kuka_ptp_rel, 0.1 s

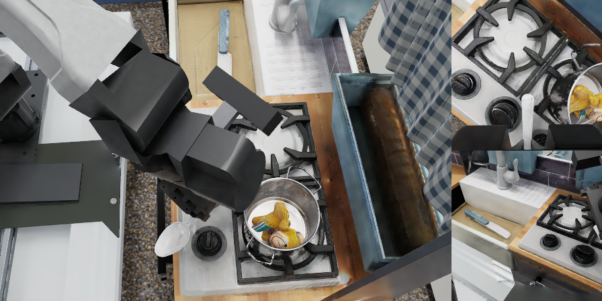R joints -33 95 57 -40 -20 -72, 273 -156 203, 37 18 -91, 63 -77 10, 7. Camera 280 -356 745, 4 46 -89, 100 -8 1

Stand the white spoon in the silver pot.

PTP_REL {A1 -1.39, A2 -0.38, A3 2.14, A4 -2.12, A5 -4.64, A6 0.18}
GRIP(0.0)
